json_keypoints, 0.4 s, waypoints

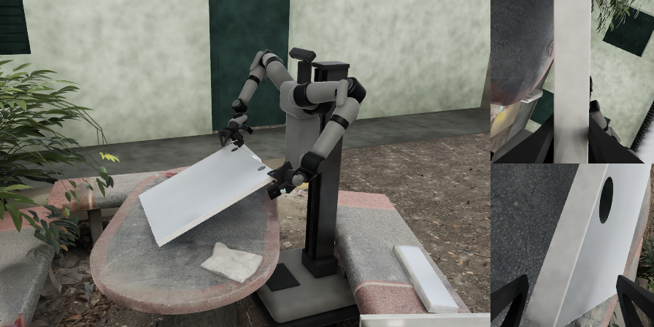R 275 -172 195, 41 62 -67, 69 27 67, 77. L 256 303 235, 36 -91 -23, 40 -7 92, 21. Camera 854 1707 839, -31 -89 -34, -94 33 0
{"right": {"points": [224.9, -245.6, 275.8, 241.4, -184.8, 162.8, 308.0, -158.8, 227.9]}, "left": {"points": [213.4, 411.4, 261.7, 264.5, 301.1, 253.6, 248.1, 304.1, 215.7]}}

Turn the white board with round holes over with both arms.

{"right": {"points": [228.2, -238.0, 269.4, 247.9, -177.1, 158.9, 308.4, -153.0, 217.7]}, "left": {"points": [213.5, 411.4, 261.7, 260.3, 301.9, 243.8, 252.4, 303.3, 225.5]}}
